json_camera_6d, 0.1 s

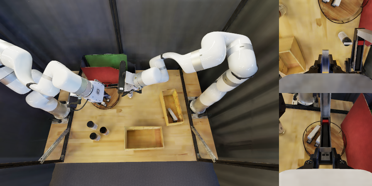R -127 -41 819, -70 16 70, 3 -97 25, 23. L -192 23 742, 33 26 91, 5 -96 26, 12. Camera 1002, 0 -43 -90
{"right": {"position": [-0.127, -0.041, 0.819], "rotation": [-0.714, -0.198, -0.672, 0.029, -0.967, 0.254], "gripper": 0.023}, "left": {"position": [-0.192, 0.023, 0.742], "rotation": [-0.943, 0.041, 0.330, 0.049, -0.964, 0.262], "gripper": 0.012}}

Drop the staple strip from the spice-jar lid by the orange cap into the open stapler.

{"right": {"position": [-0.127, -0.040, 0.819], "rotation": [-0.715, -0.199, -0.671, 0.030, -0.967, 0.255], "gripper": 0.000}, "left": {"position": [-0.187, -0.036, 0.752], "rotation": [-0.937, 0.063, 0.345, 0.030, -0.965, 0.260], "gripper": 0.000}}
